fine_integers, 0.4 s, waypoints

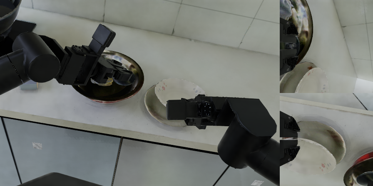R 570 -237 75, 60 12 -79, 77 17 61, 5. L 679 -12 106, 67 -55 -50, -64 -77 0, 14. Camera -18 -27 708, 71 -5 -70, 9 -98 17
56997,-23660,7531,16595,20533,6952,497,67930,-1206,10566,23144,-8281,13374,1364

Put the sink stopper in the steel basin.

56849,-22067,6731,16497,20678,7008,0,68255,-373,7166,23218,-8299,13353,0
